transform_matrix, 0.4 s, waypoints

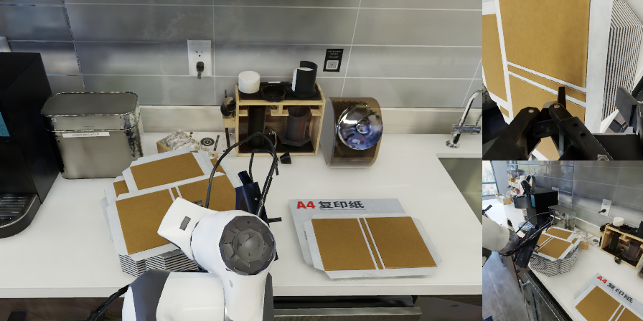R 427 -121 160, 64 28 -71, -65 -28 -70, 55. Camera -106 -212 777, 79 1 -62, 3 -100 2
matrix: 0.402 -0.651 0.644 0.427 -0.916 -0.285 0.284 -0.121 -0.002 -0.704 -0.710 0.160; gripper: 0.055

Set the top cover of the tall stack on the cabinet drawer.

matrix: 0.402 -0.651 0.644 0.428 -0.916 -0.285 0.284 -0.120 -0.002 -0.704 -0.710 0.161; gripper: 0.015
